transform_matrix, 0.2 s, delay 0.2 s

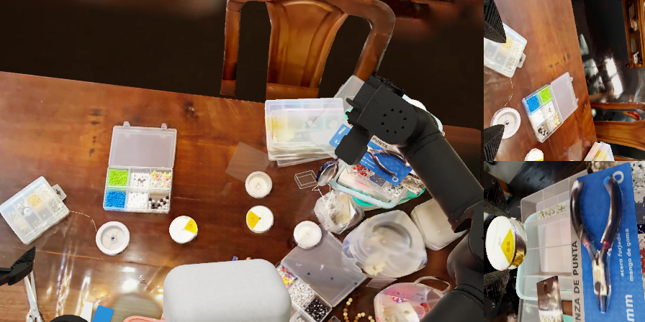R 623 -326 238, 34 -45 -82, 59 78 -19, 64. L 265 449 221, 75 -30 -59, -36 -93 2, 92. Camera -29 -44 1565, 35 4 -93, 12 -99 0
right matrix: -0.728 0.594 0.341 0.623 0.425 0.783 -0.455 -0.326 -0.537 -0.186 -0.823 0.238; gripper: 0.064
left matrix: 0.550 -0.365 0.751 0.265 -0.202 -0.931 -0.304 0.449 0.810 0.016 -0.586 0.221; gripper: 0.092

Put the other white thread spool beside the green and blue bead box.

right matrix: -0.816 0.376 0.439 0.634 0.258 0.917 -0.306 -0.237 -0.517 -0.137 -0.845 0.301; gripper: 0.057
